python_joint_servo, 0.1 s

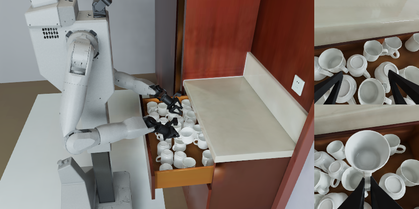R joints 16 -28 20 107 -42 -19 -25, 494 -206 179, 83 8 -56, 0 -99 -15, 9. L joints 3 22 -36 -98 38 30 -23, 559 36 188, 75 -28 -60, -27 -96 11, 80. Torso joints -42. Base. Camera 200 -1549 1342, 10 82 -56, 99 -12 0
right.servo_j([0.279, -0.497, 0.341, 1.866, -0.730, -0.338, -0.432])
right.gripper.move(0.009)
left.servo_j([0.047, 0.378, -0.625, -1.703, 0.669, 0.516, -0.401])
left.gripper.move(0.080)
torso.move(-0.042)
base.move(0.000, 0.000, 0.000)

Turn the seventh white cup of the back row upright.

right.servo_j([0.260, -0.507, 0.368, 1.857, -0.660, -0.361, -0.468])
right.gripper.move(0.000)
left.servo_j([0.044, 0.378, -0.625, -1.703, 0.669, 0.519, -0.401])
left.gripper.move(0.081)
